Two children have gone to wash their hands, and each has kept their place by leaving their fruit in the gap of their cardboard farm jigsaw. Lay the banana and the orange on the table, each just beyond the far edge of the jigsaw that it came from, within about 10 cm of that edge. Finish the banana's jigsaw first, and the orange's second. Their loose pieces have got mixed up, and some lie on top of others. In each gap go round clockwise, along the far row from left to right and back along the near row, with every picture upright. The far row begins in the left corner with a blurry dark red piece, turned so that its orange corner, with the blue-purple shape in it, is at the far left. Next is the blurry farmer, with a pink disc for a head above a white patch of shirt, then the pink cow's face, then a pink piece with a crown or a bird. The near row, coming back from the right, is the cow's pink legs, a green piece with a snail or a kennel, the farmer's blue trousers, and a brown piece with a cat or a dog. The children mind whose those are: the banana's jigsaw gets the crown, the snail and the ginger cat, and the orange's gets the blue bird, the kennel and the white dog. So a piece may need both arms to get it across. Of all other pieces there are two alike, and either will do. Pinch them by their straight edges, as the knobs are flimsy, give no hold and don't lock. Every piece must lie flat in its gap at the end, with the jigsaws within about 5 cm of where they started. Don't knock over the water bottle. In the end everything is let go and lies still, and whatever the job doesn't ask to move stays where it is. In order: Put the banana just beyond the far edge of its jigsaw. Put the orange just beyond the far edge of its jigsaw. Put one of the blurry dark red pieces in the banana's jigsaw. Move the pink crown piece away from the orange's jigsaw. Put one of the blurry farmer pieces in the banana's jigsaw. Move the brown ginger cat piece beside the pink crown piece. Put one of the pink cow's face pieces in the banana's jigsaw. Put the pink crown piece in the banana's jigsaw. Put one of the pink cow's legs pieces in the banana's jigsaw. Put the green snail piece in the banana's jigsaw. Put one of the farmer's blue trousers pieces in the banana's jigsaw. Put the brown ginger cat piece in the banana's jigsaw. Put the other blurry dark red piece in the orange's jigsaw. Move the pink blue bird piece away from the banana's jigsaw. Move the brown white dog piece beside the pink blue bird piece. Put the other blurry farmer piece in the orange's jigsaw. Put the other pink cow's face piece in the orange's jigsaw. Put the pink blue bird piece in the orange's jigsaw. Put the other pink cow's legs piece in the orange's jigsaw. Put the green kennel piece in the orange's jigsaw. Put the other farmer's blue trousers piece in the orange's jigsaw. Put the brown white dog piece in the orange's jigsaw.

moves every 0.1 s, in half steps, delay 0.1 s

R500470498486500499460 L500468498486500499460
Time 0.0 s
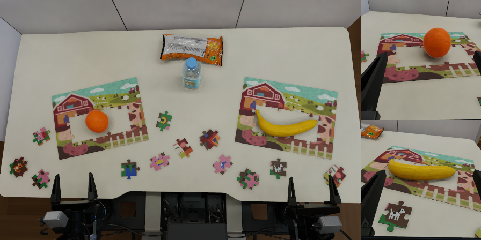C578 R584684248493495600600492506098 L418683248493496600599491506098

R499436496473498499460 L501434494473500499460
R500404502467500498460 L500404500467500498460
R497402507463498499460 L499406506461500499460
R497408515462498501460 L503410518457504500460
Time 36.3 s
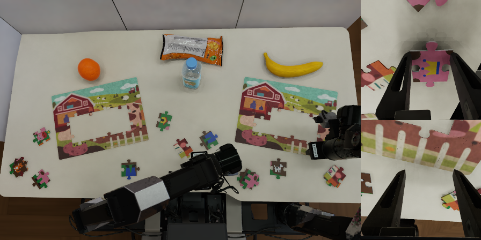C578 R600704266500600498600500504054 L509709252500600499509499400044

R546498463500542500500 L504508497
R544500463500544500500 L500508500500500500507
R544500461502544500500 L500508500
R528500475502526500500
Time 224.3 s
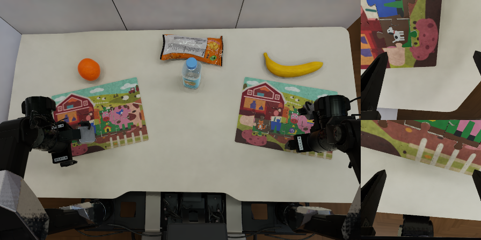C578 R587698272500600500599500511098 L412693270501600497522497403097

L501496504
L501496506
L501498506
hold
hold
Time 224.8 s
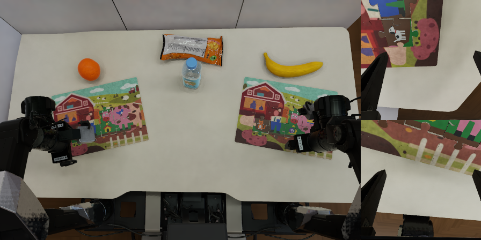C578 R587698272500600500599500511098 L412693270500600498522498403097

hold
hold
hold
hold
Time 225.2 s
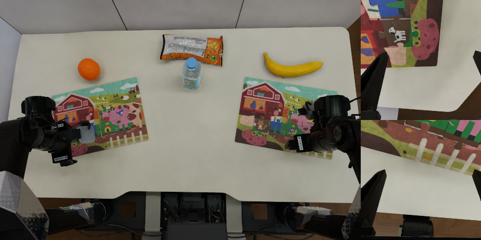C578 R587698272500600500599500511098 L412693270500600498522498403097

hold
hold
hold
hold
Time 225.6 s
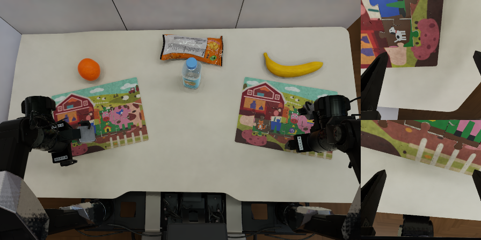C578 R587698272500600500599500511098 L412693270500600498522498403097

hold
hold
hold
hold
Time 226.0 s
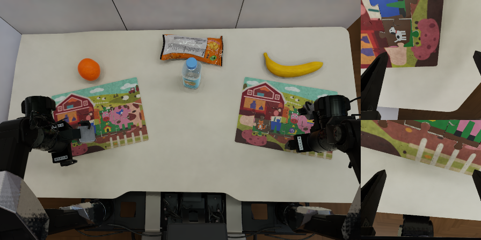C578 R587698272500600500599500511098 L412693270500600498522498403097

done
